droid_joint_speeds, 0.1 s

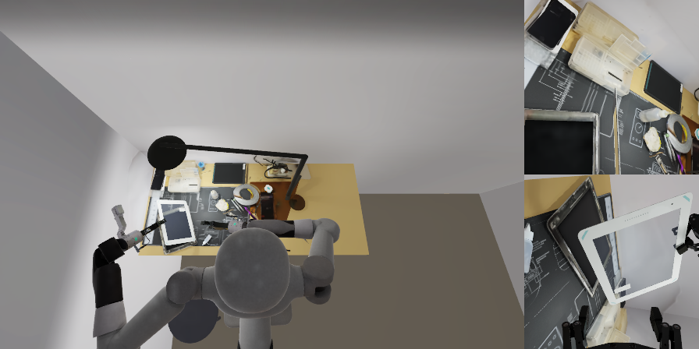R joints 45 20 -90 -107 -42 8 17, 239 241 152, 12 93 -35, 13 33 93, 69. L joints 79 48 -76 -113 -117 64 0, 248 451 213, 53 -36 -77, 28 -78 56, 2. Camera 79 -25 1312, 35 -2 -94, -2 -100 1

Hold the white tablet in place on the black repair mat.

[-0.01, 0.02, 0.01, -0.01, 0.01, -0.01, -0.01, 0.00, -0.01, -0.02, 0.01, 0.00, 0.02, 0.00, -0.03, 1.00]
